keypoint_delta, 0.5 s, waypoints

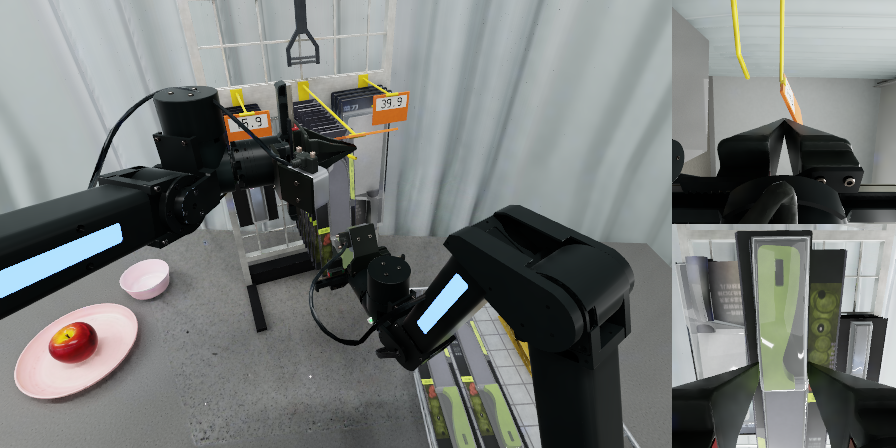R 12 449 513, -35 7 93, -94 0 -35, 41. L 12 193 417, 93 2 36, 1 -100 2, 0. Camera 709, -1 60 80, 100 1 0

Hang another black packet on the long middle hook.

R500500500523500510475501491 L500500500
